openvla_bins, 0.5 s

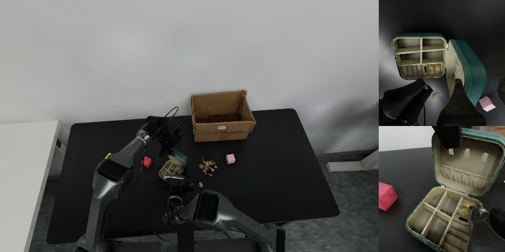R -46 224 1044, 7 -53 84, 100 9 -3, 18. L -64 106 1041, 28 52 80, 49 -80 35, 46. Camera 1050, 1 -55 -83

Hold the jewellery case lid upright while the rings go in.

128 128 128 128 128 128 37 128 128 128 130 128 128 91
